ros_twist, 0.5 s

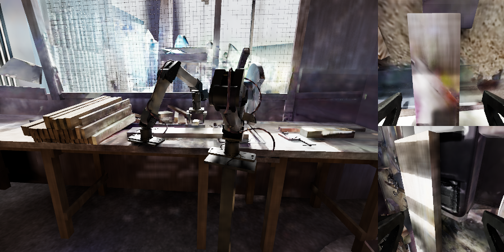R 209 -200 95, 60 17 -78, -73 -28 -62, 90. L 389 95 57, 9 1 -100, 33 -95 2, 89. Camera -741 -364 356, 88 40 -27, 42 -91 0

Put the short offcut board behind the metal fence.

right_twist: {linear: {x: 0.008, y: -0.001, z: -0.003}, angular: {x: 0.03, y: -0.03, z: -0.07}}
right_gripper: {position: 0.090}
left_twist: {linear: {x: 0.001, y: 0.002, z: -0.002}, angular: {x: 0.00, y: 0.00, z: -0.01}}
left_gripper: {position: 0.049}
